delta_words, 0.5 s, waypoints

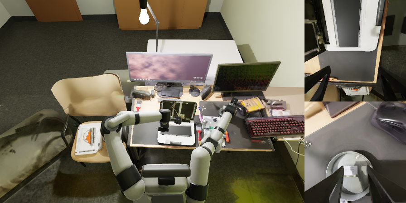R 579 1125 671, 26 83 49, 86 3 -50, 41. L 60 989 490, 1 100 8, -8 8 -99, 84. Camera 1156, -1 82 57, 100 1 0

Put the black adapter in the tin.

R left 49 up 24 away 10 tipaway 1 ccw 15 tipright 1 open 1 L right 0 close 1
